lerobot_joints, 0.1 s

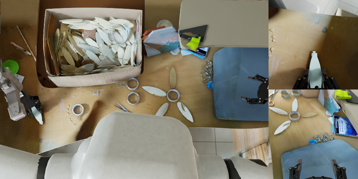R joints 51 112 -84 -101 44 -26 51, 284 -408 152, 36 61 -71, 93 -33 18, 69. L joints -92 76 130 -84 1 -61 -64, 209 411 19, -45 -24 -86, -47 88 0, 29. Camera 52 6 1021, 25 0 -97, 1 -100 0
{"right_j1.pos": 51.4, "right_j2.pos": 111.7, "right_j3.pos": -84.4, "right_j4.pos": -101.1, "right_j5.pos": 44.3, "right_j6.pos": -25.7, "right_j7.pos": 50.9, "right_grip.pos": 98, "left_j1.pos": -92.1, "left_j2.pos": 76.0, "left_j3.pos": 130.4, "left_j4.pos": -84.5, "left_j5.pos": 1.1, "left_j6.pos": -61.3, "left_j7.pos": -63.8, "left_grip.pos": 41}

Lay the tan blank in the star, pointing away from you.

{"right_j1.pos": 51.4, "right_j2.pos": 111.7, "right_j3.pos": -84.4, "right_j4.pos": -101.1, "right_j5.pos": 44.3, "right_j6.pos": -25.7, "right_j7.pos": 50.9, "right_grip.pos": 100, "left_j1.pos": -96.3, "left_j2.pos": 77.6, "left_j3.pos": 130.7, "left_j4.pos": -89.0, "left_j5.pos": -4.4, "left_j6.pos": -58.3, "left_j7.pos": -70.6, "left_grip.pos": 0}
